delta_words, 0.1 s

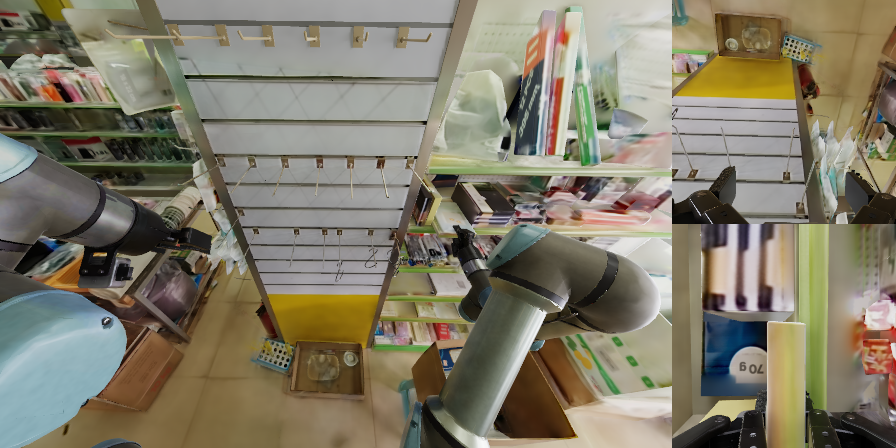R 486 603 635, 3 0 100, 0 100 0, 27. L -309 346 305, -1 88 48, -100 0 -1, 88. Camera 615, 1 67 74, 100 -1 0

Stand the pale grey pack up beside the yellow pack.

R up 7 tipleft 4 close 27
